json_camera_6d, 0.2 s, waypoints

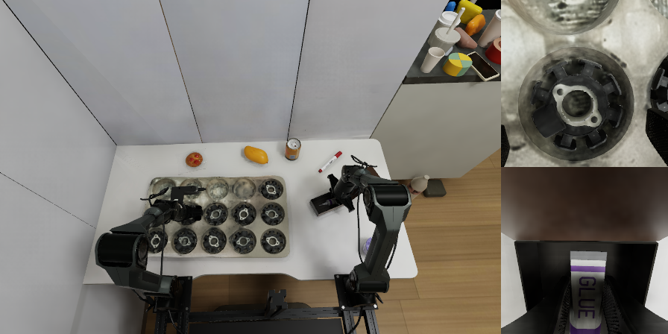R 351 134 1142, 0 50 87, 38 80 -47, 24. L -253 181 1079, 3 23 97, 100 -1 -3, 100. Camera 1082, -3 -50 -87
{"right": {"position": [0.351, 0.134, 1.142], "rotation": [0.926, -0.330, 0.186, 0.379, 0.800, -0.465], "gripper": 0.024}, "left": {"position": [-0.253, 0.181, 1.079], "rotation": [0.000, -0.972, 0.234, 0.999, -0.008, -0.033], "gripper": 0.100}}

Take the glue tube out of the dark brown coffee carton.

{"right": {"position": [0.352, 0.101, 1.102], "rotation": [0.928, -0.343, 0.148, 0.373, 0.829, -0.418], "gripper": 0.010}, "left": {"position": [-0.253, 0.181, 1.079], "rotation": [-0.001, -0.972, 0.234, 0.999, -0.009, -0.032], "gripper": 0.100}}
